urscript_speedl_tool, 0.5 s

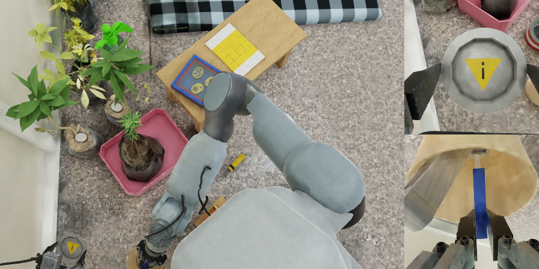R -183 1290 -94, -35 79 -50, 83 1 -56, 12. L -369 1164 -28, 16 77 62, 97 1 -25, 85. Camera 1436, 0 97 25, 100 0 0

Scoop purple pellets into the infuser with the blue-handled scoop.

speedl(in_tool([0.010, -0.002, 0.013, 0.00, 0.00, 0.00]), a=5) # right
rq_move(255) # right
speedl(in_tool([0.000, 0.000, 0.000, 0.00, 0.00, 0.00]), a=5) # left
rq_move(66) # left
